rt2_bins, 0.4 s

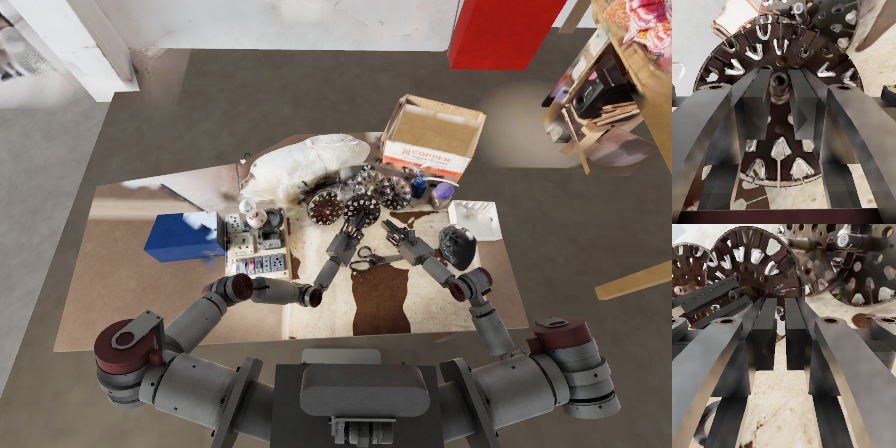R 503 -146 93, 77 49 -41, 38 -87 -32, 6. L 541 -60 77, 88 -46 -15, -42 -56 -72, 13. Camera -2 38 1191, 42 0 -91, 0 -100 1

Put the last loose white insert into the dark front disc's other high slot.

0 138 125 139 145 154 103 255 128 128 128 128 128 128 230
